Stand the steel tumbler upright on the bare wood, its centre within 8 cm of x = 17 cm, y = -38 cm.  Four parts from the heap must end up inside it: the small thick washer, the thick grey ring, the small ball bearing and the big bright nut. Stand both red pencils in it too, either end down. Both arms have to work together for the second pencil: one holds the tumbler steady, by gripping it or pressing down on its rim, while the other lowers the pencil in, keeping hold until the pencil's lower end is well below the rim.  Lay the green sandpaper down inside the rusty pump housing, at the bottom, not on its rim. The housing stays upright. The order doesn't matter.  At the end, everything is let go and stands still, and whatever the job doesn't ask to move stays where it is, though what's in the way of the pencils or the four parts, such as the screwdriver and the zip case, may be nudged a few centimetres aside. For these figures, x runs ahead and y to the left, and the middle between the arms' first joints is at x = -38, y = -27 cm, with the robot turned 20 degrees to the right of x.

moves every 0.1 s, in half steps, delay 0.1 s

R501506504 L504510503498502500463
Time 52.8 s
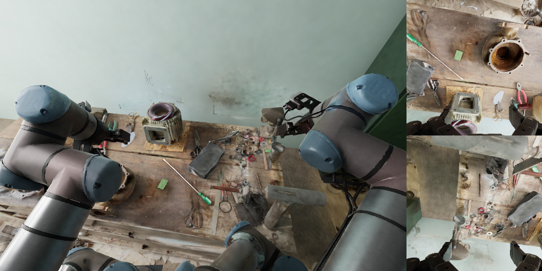C547 R582617359501587550400502498087 L426623356498588547400499498087

R504510509498498500500 L507520504496504501463
R513530527492494498500 L520560512487510502463
R522550543486490497500 L533596519479516504490
R532574564482484496500 L549636528469522504477
R537592579478482496500 L560666535462528505491
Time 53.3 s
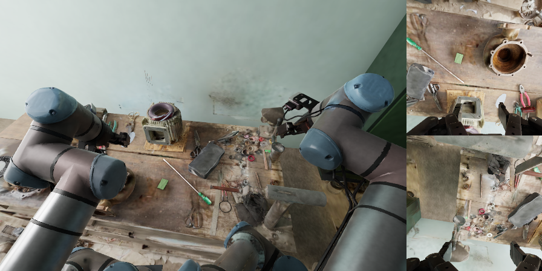C547 R583620362500588547400502496087 L428629358499590543400498502055

R541604588475478495500 L568686538458530506500
R544610595473478494500 L570698539456532507500
R546614597473476494500 L572704539454532507500
R547612599473476494500 L572706537454534507500
R547614599473476494500 L570708537456532505500
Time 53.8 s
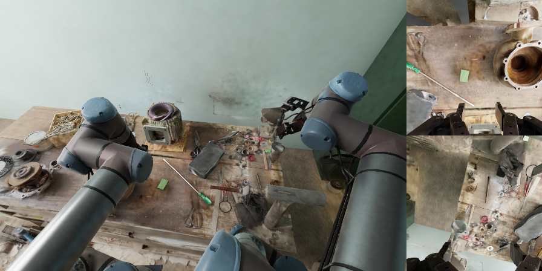C547 R589635375498593536401504485087 L437656364501597522402497517051

R547614599473476494500 L567710534458530506500
R547614599473476494500 L557714530467524503500
R547614599473476494500 L548716524475518503500
R547614599473476492500 L539708520485512501500
R547614599473476492500 L530698514492506500500
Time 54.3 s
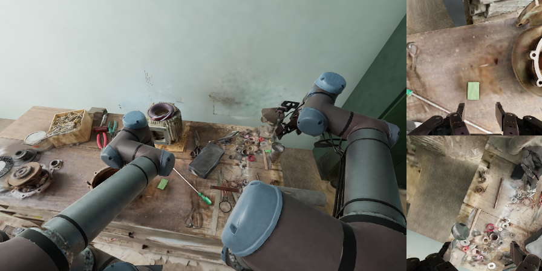C547 R596652389497598521404503473087 L447688369500600503405499531051

R547614599473476492500 L522658511
R547614599473476494500 L515620505
R544616593475478495500 L510576502
R542616586476480495500 L506544501
R530618565480484496500 L504522501
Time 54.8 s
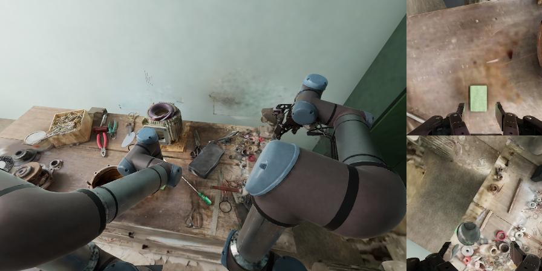C547 R603668404499600507408502461087 L450710371500600500406500533051

R523618548486490497500 L502510500
R514612529492494498500 L502504500
R509606518
R502584509
R501564504
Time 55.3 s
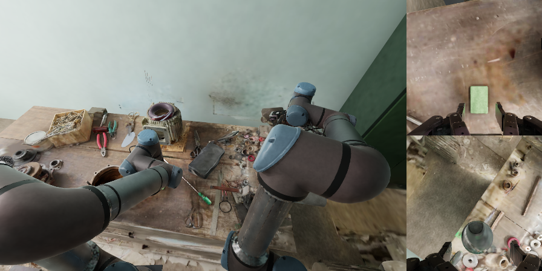C547 R607685411500600501410500456087 L450712371500600500406500533051

R500542502
R500524500
R500514500
R498508500
R498506500
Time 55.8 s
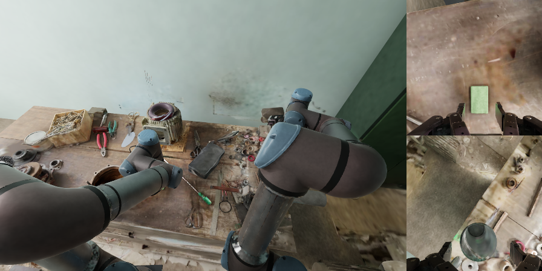C547 R607691411500600500410500456087 L450712371500600500406500533051

R498504500
hold
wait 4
R503522507 L498522500
R502544511 L498544500
R502574511 L498566500
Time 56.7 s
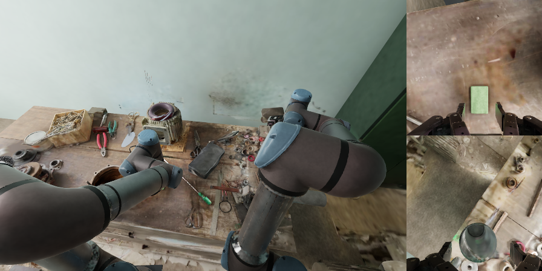C547 R607692411500600500410500456087 L450712371500600500406500533051

R502596509 L498580500
R501586506 L498570500
R499570504 L498558500
R500546502 L498538500
R500526502 L498524500
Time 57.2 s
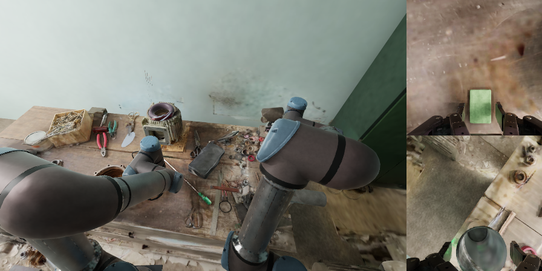C547 R607704413500600500410500456087 L450722371500600500406500533051

R500514500500500500460 L498514500
R500506498500500500460 L498508498
R500502498500500500460 L498504498500500502460
L497502495500500502460
R502500498500500500460 L498502498500500500460
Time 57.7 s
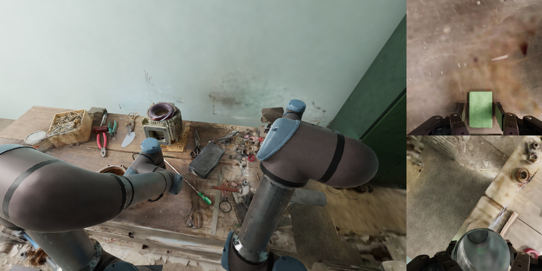C547 R607707413500600500410500456071 L450724371500600500406500533051

R502500498500500500460
R502500498500500500460 L500500498500500500461
R502500498500500500460 L500500500500500500464
R502500498 L500498500500500500464
R502490498 L500494500500500500464
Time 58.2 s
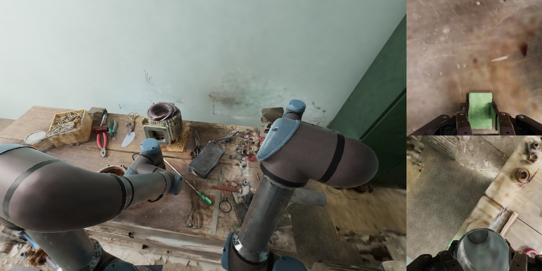C547 R607707413500600500410500456068 L450724370500600500406500533036

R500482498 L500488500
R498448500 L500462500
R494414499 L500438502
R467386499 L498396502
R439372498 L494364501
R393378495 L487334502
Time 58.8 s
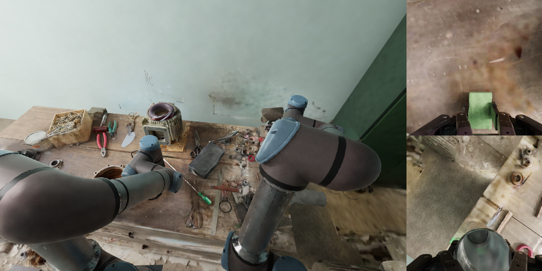C547 R606699412500600500410500456068 L449718370500600500406500533036

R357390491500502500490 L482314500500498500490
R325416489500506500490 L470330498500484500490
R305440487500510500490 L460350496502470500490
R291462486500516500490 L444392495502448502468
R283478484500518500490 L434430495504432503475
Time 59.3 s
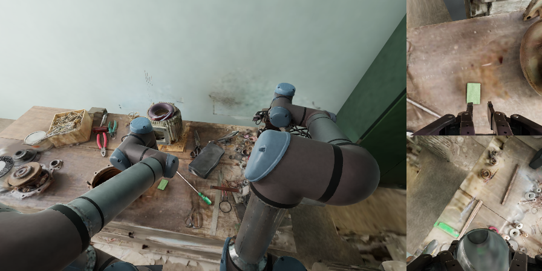C547 R584684411500600500410500457068 L446694370500600500404500528021

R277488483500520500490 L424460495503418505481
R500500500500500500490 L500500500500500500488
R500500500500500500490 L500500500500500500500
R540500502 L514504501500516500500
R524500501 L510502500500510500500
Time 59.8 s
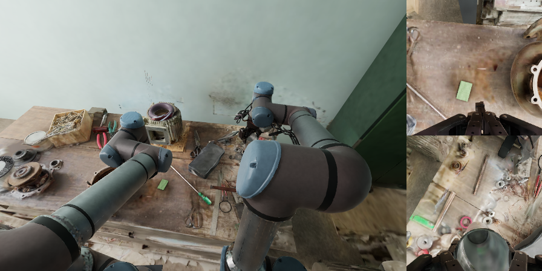C547 R566683410500600500407500462068 L440688370499600500400499508000

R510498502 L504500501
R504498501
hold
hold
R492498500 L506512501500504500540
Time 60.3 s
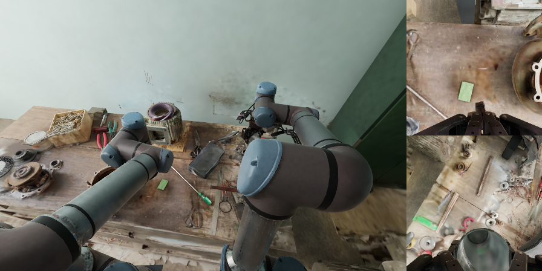C547 R568683410500600499408500462068 L441688369499600500401499511000

R482498500 L512526500500508500540
R441498498500506500490 L526566501498520498540
R403498495500510500490 L541600500498532498540
R359496492500514500490 L549628500498538498538
R327496489500516500490 L553646501498540498524
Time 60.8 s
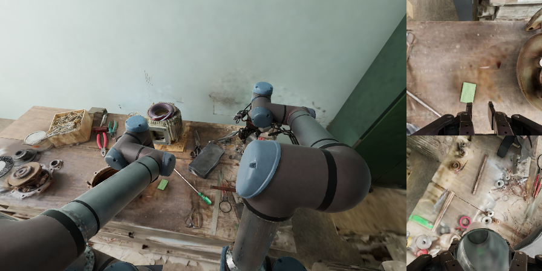C547 R562683410500600499407500463068 L444695370499600500402499518033

R305496487500518500490 L543644499498532498510
R293496484500520500490 L531640498500524498510
R285498483500520500490 L519622498500514498500
R283498482500520500490 L511606498500508500500
R281498482500520500490 L504578499
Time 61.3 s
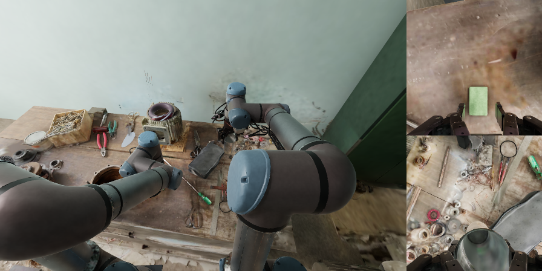C547 R534683408500600500404500472068 L450715370500600500406500533050

R281496484500520500490 L502554498
R281498484500520500490 L500534500
R281498482500520500490 L500518500
R289516484500518500490 L500510498500500500460
R295534483500516500490 L498506498500500500460
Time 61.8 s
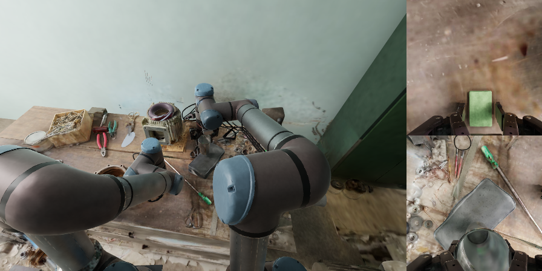C547 R502682407500600500402500483068 L450723370500600500406500534050

R324570484500512500490 L498504498500500500460
R350602486500508500490 L498502498
R392618490 L500500498500500500462
R426624493 L500500498500500500464
R456606495 L500500498500500500464
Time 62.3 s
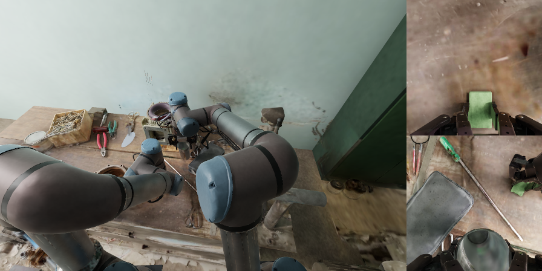C547 R477693405500600500401500488068 L450724370500600500406500534036

R476588495 L500500498500500500464
R488562498
R492540498
R496524497
R496514497
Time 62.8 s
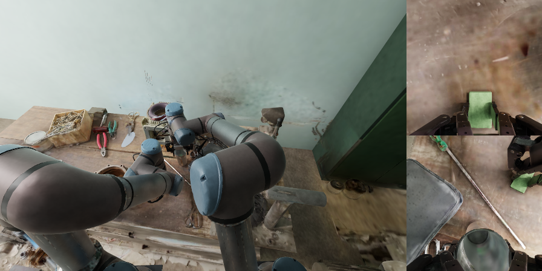C547 R473705405500600500401500489068 L450724370500600500406500534036

R499508496500500500519
R499504496500500500519
R499502496500500500519
R499502496500500500519
R498500498500500500515
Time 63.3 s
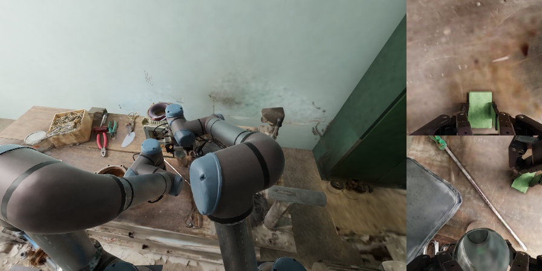C547 R473706404500600500401500489079 L450724370500600500406500534036

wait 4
R500490500 L500494498
R500480500 L500488498
R506450499 L498462500
R512422500500504500500 L498438500
R549418498504518499460 L495394503
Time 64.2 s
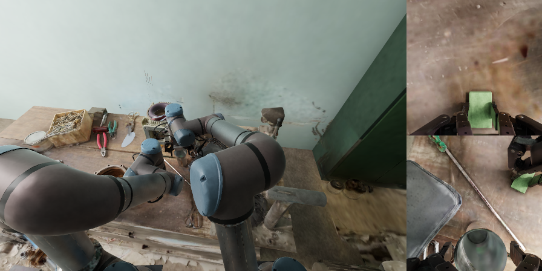C547 R473704404500600500401500489087 L450723369500600500406500534036

R588424498507532497460 L491362502
R636450495513550497460 L485332503500498500490
R675476491515564495490 L479312502
R702496490517574495460 L467328499500482500490
R717508489518580493469 L458348497502470500490
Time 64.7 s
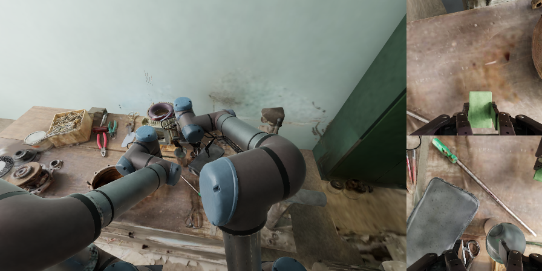C547 R487694403502600504400502507053 L449703370500600500406500534036

R725514489520584494481 L444392495502448500490
R727516487520584494481 L432428494504432503490
R726520485520582494493 L424458493504418503490
R724524482520580494500 L418476493503410505490
R705540474515566495500 L416486493503404505490
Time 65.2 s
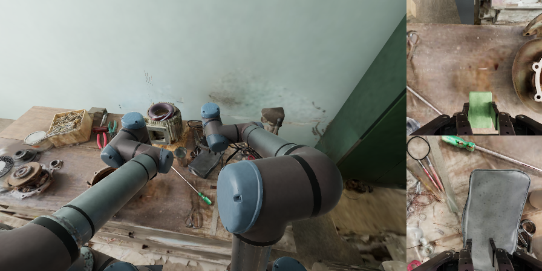C547 R521696402509599512412502548028 L440688369499600500400499508036

R686556467511552496500 L413492495503402505490
R655570460507534497500 L413494495505402505490
R632580455504520499500 L413494495505402505490
R597570463502512500500 L413496495505402505490
R570556469 L414496493505402503490
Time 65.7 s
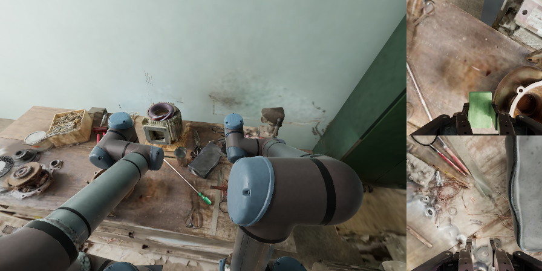C547 R547705397514598515427500569028 L428687368496600501409496458036

R543538480 L414496493505402503490
R525524487 L413496495504402503490
R514514493 L413496495503402505490
R507508497 L413496495503402505490
R504506499 L414496493503402505490
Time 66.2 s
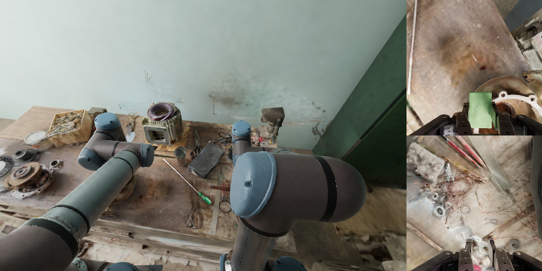C547 R554710394514598515429500570028 L415687367493600500441496419036

R502504500 L414498493503402505490
R502504500 L414498493503402505490
L414498493503400505490
L414498493503400505490
L414496493503400505490
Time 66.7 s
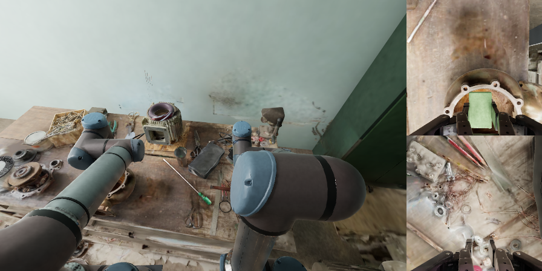C547 R554710394514598515429500570028 L402687366491600497488496401036

L418496493503406505490
L422496494503412505490
L438496495504430503490
L452498496504448503490
L470498498502466502490
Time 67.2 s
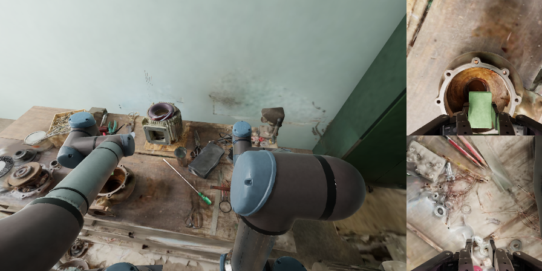C547 R554711394514598515429500570028 L391687365491599495535498406036

L482498498502480500490
L490496500500490500490
L494496501
L496496501
hold
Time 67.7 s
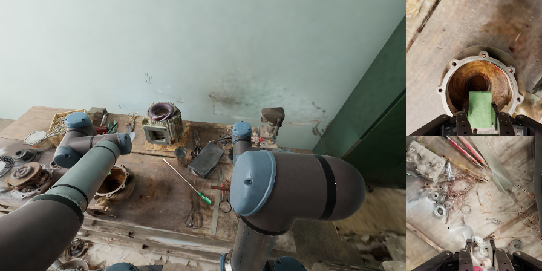C547 R554711394514598515429500570028 L388687365491599494545499411036

hold
hold
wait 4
L502516500
L502530500
L502572500
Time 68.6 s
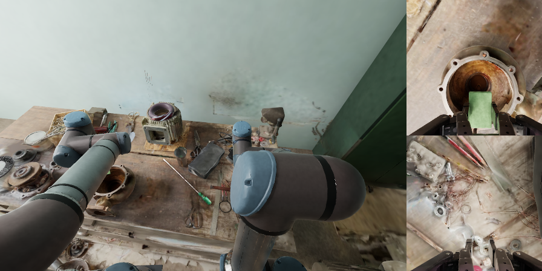C547 R554710394514598515429500570028 L387687365491599494545499411036

L502610500502500500490
L502634500
L502648498
L502638498
L503622496
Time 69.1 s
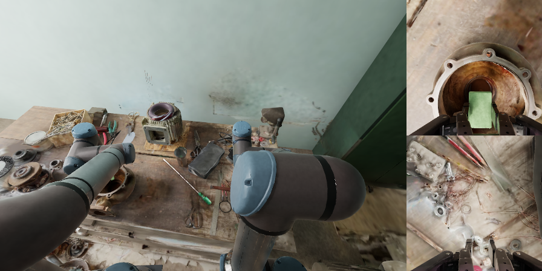C547 R554710394514598515429500570028 L387702365491599495545500411036

L503592496
L500566498
L502540498500500502514
L502524500500500502510
L502512500500500502510
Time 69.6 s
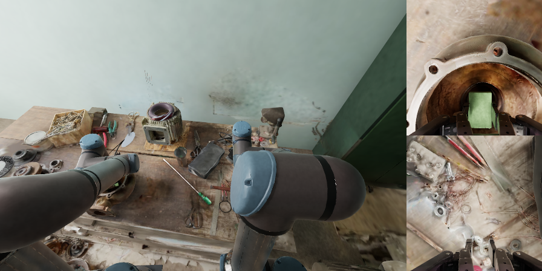C547 R554710394514598515429500570028 L388715365491599495545500411036

L502508500500500500510
L502504498500500500509
hold
hold
hold
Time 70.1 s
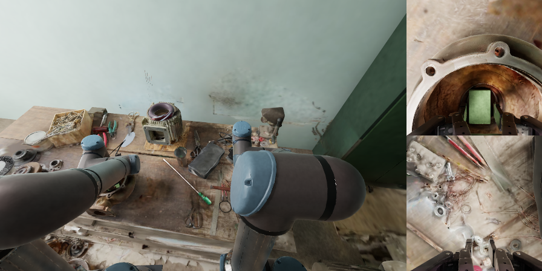C547 R554710394514598515429500570028 L388717365491599495545500411046

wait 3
L500488502
L500478502
L500436502
L500396502
L504354503
L507326504502500498500
L538334514511496488540
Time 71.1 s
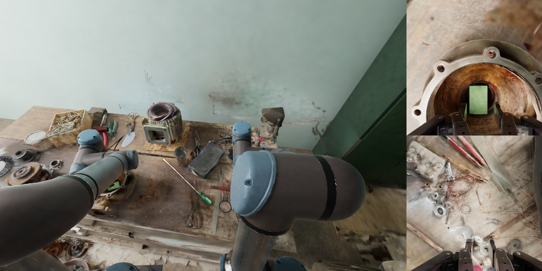C547 R554710394514598515429500570028 L388706365491599495545500411046

L567350524517490477540
L614390540530484463540
L650424553539478451540
L681450563546474442529
L698466569550472437514
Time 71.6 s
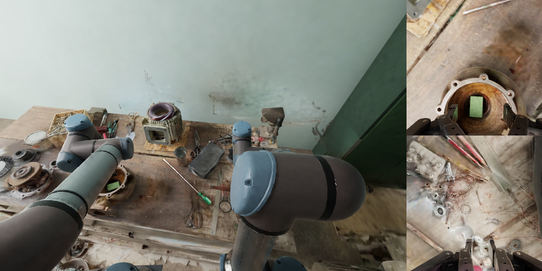C547 R554710394514598515429500570028 L400687370504600506551503414079

L708474571552472433500
L712478572553472431500
L714478572553472429500
L714478570555472430500
L706488569550472433500
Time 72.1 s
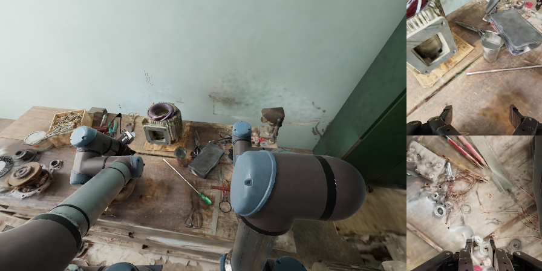C547 R554710394514598515429500570028 L431683381533587535565506424087

L701498567550474435500
L671528563539480449500
L643554560529484459500
L603560547520490473500
L568560536511494484500
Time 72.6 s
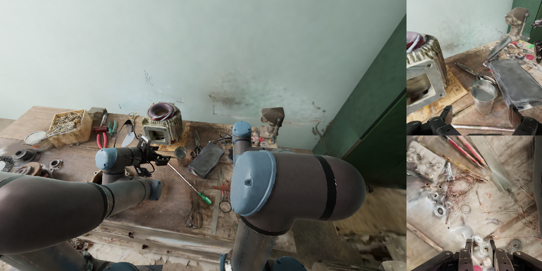C547 R554710394514598515429500570028 L458685392550564558575502434087

L538542522506496491500
L520528512
L509516506
L504508503
L502504502
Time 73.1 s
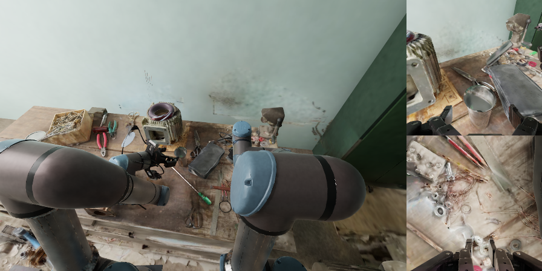C547 R554710394514598515429500570028 L465691396552559562576500435087

hold
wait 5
R505520503 L503504505
R511542506500500498500 L508512510
R514562509 L520532522
R516576511 L532552535
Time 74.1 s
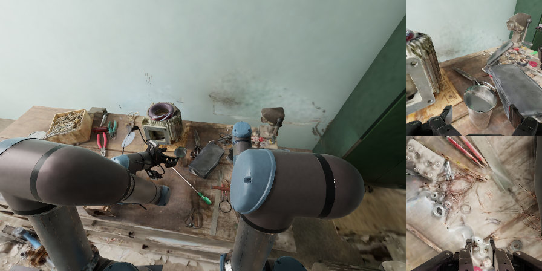C547 R555712394514598515429500570028 L466692396552559562577500436087

R514568511 L542568545
R511556508 L548578553
R507538506 L545574550
R504522503 L542568545
R502512500 L530552535
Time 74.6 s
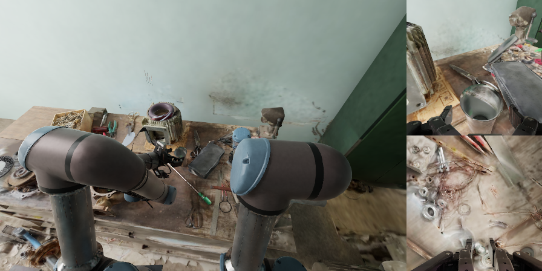C547 R556721396515598515429500570028 L471702403552559562577500436087

R502506500 L522538523
R502502500500500500472 L513522515500500500460
R502500500500500500472 L508512510500500500460
R502500500500500500472 L505506505500500500460
L504504503
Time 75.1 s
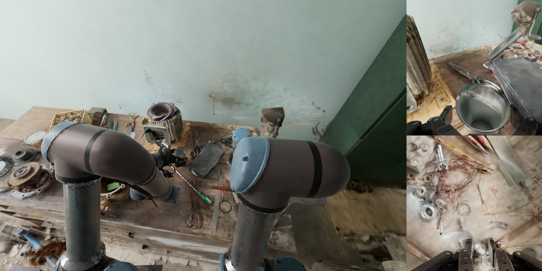C547 R556722396515598515429500570022 L474707406552559562577500436080

R500500500500500500484 L502502500500500500460
R500500500500500500484 L502502500500500500460
R500500500500500500484 L500502500500500500460
L500502500500500500460
R498490498 L500496500
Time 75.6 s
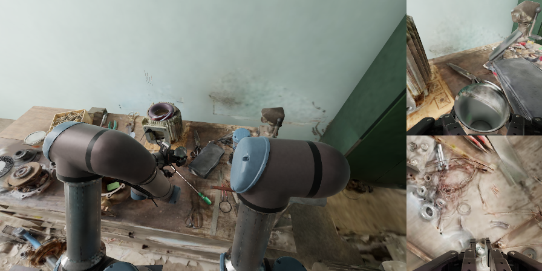C547 R557722396515598515429500570016 L475707407552559562577500436066

R497482495 L500490498
R489448492 L500466498
R482416488 L500442498
R456384493501500506490 L502422500503500507490
R433362499500502512490 L504412503505500513490
R394364511498506540490 L511424506512502529490
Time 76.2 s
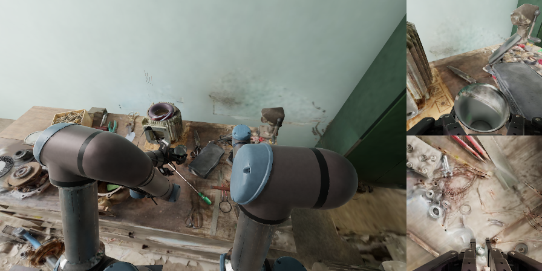C547 R554714395514598515429500570016 L475702407552559562577500436066

R361370523495510566490 L516438509519502545490
R332382533491512592490 L522456513525502558490
R314390542489516612490 L525470515529500567490
R303394548489518624490 L527478518532500574490
R298396551488520630490 L527482518533500576490
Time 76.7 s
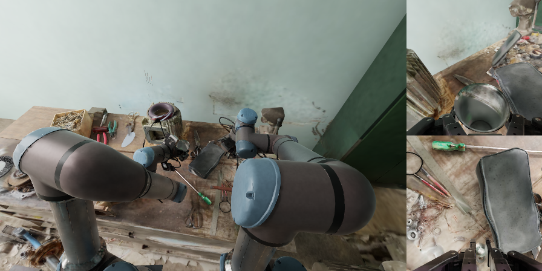C547 R533697398480597512436478574016 L478694409538563568573524436066

R302406551488520628490 L529484518535500579490
R308414551489518622490 L529484518535500579490
R330446545491514596490 L529484516535500579490
R349476539494510570490 L529486516535500581490
R378504526495506544490 L529484516534500574490
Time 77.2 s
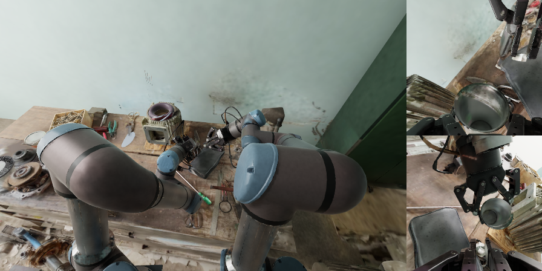C547 R504685405427567511467451580016 L482692412512560579555562444066

R398524518497504524490 L529484516531502570490
R429526510500502512490 L522486513524500554490
R452522506499500506490 L517490508518500540490
R469514502499500504514 L511492504511500527490
R482508500500500502505 L505494503507500516490
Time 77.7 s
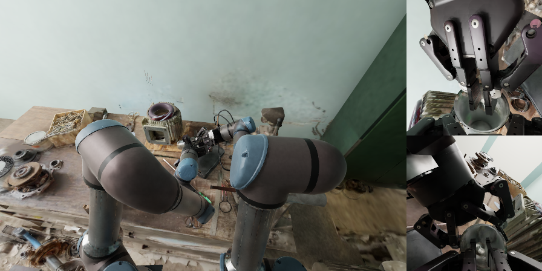C547 R490687408418557512476448582016 L486691414494549587531583454066

R490504500500500500505 L504496503504500509490
R494500499500500500505
R496500499
hold
hold
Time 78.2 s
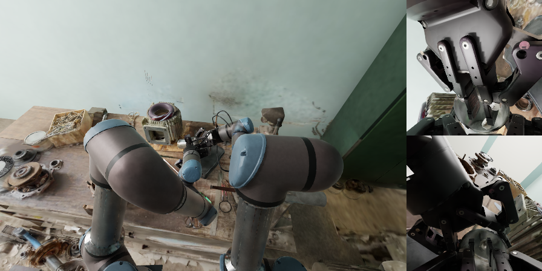C547 R489688408418556512476448582020 L487690414491547588526586457066

hold
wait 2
R508494500
R517488497
R548476494499500496500
R579464492500500490500
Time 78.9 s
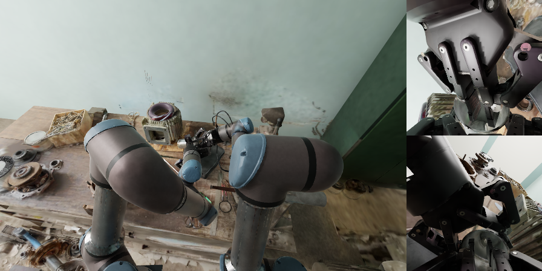C547 R489687408418556512476448582020 L487690414491547588526586457066

R621482488499500467516
R654502486497500444516
R681528484494502419516
R699550483491502402516
R712562482490502390500
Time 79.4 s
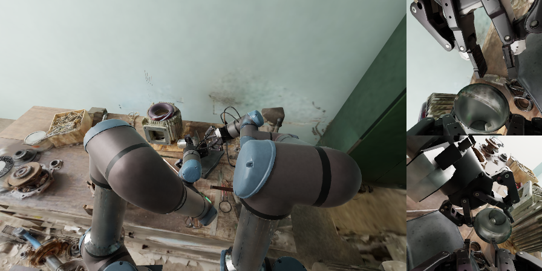C547 R507687406431572511466455583035 L487690414491547588526586457066

R720568484491502384500
R719572486491502386500
R717572487490502388500
R689578492494500409500
R662588494494500429500
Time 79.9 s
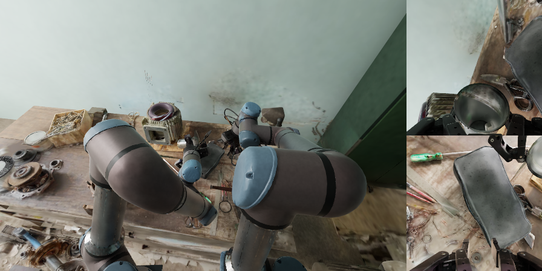C547 R539699404483598507449485585037 L487690414491547588526586457066

R617576495497500454500
R580566496497500473500
R549544498498500487500
R529528498499500494500
R515514499
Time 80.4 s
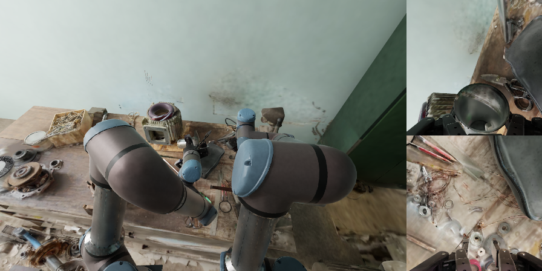C547 R556709403507600505447499585037 L486690414491547588526586457066

R508508500
R504504499
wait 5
R502520500
R504542501
R505564503
